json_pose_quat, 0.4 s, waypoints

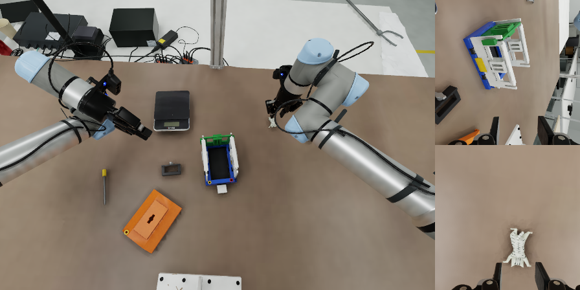R 683 -276 76, 0 0 -100, 14 -99 0, 39. L 502 179 212, -31 -81 -50, -18 -47 86, 44. Camera 255 -28 725, 40 -1 -92, 4 -100 3
{"right": {"position": [0.683, -0.276, 0.076], "rotation": [0.000, 0.998, 0.069, -0.001], "gripper": 0.039}, "left": {"position": [0.502, 0.179, 0.212], "rotation": [0.490, 0.853, -0.156, -0.090], "gripper": 0.044}}

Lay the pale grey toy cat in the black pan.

{"right": {"position": [0.689, -0.280, 0.017], "rotation": [0.000, 1.000, 0.030, 0.000], "gripper": 0.046}, "left": {"position": [0.502, 0.180, 0.212]}}
